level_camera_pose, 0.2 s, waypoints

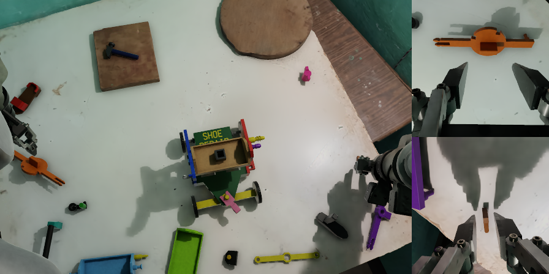R 381 902 240, 3 97 25, -99 0 13, 23. L -410 817 266, -5 98 -17, -86 4 51, 52. Camera 922, 0 94 33, 100 0 0
R595725310503597525401500513023 L397704316495598483414504551052

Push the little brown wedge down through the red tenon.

R595727310503597525401499513022 L397704316495598483414504551051
